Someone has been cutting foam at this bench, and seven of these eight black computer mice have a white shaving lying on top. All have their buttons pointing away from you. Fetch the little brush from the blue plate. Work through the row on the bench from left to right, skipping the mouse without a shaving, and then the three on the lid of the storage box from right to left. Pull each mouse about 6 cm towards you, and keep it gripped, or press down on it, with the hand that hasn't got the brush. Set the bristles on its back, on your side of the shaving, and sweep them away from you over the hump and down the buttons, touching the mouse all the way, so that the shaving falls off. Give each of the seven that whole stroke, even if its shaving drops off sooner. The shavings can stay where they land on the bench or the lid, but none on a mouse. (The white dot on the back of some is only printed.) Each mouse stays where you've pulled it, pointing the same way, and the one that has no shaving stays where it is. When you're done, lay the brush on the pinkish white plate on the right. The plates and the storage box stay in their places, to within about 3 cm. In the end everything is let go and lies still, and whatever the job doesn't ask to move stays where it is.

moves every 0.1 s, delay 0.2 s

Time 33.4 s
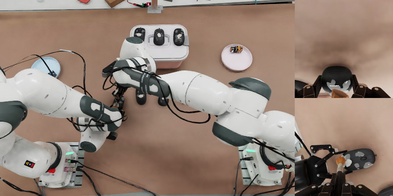C571 R456739332469587462545549575014e569647289 L450764326516572567403500523060e403605287

R511519533515499496490 L500501498
R512522530513499496490
R512522527511499496490
R513522526508499496490
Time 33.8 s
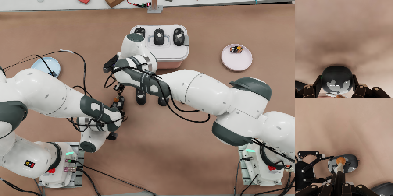C571 R458740342469591473546539580014e569647288 L450765326516573566403501524060e403605287

R513523527506499496490
R511516525504499497490
R509508524503499498490
R511494519
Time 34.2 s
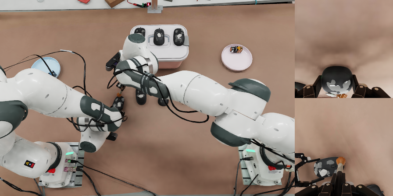C571 R461744349472594480547532582014e569648288 L450765325516573566403501524060e403605288

R513482516
R513474510e511481506
R514469503e513475503
R512474497
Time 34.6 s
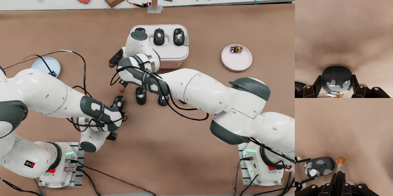C571 R464743355472595483547529583014e569648290 L450765326516573566403500524060e403605288

R509482493497499500490
R508491492496499499490
R507496492497499499490
R506498493497499499490
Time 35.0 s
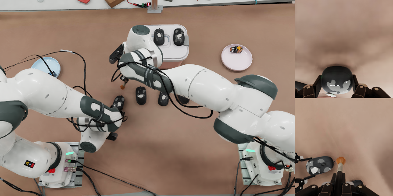C571 R465737356472594483547529584014e571644290 L450765326517573566403500524060e403605288

R505497493497499499490
R504495495
R504494496
R503495498
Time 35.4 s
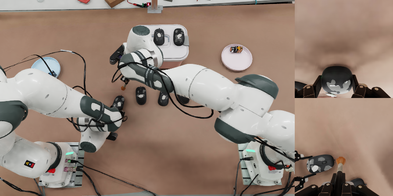C571 R466738354473594482546529584014e572644290 L450765326517573566403500524060e403605288

R502498499
hold
R499503500
R499503500
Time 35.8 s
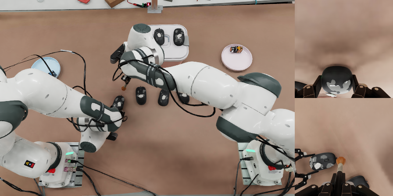C571 R467736354473594480546531583014e572642290 L450765326517573566403500524060e403605287

R499502501
R499501502
R499501502
R499501502
R499501502
R499501502
R496497496499500500490
R493493489497500500490
R486489476492500501490
R479485464488500502490
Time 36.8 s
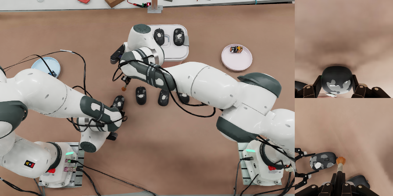C571 R467736353473594480546531583014e572642290 L450764326517573567403501524060e403605287

R479485466488501503490
R476491464486501504490
R475497462484501504490
R478500469486501504490
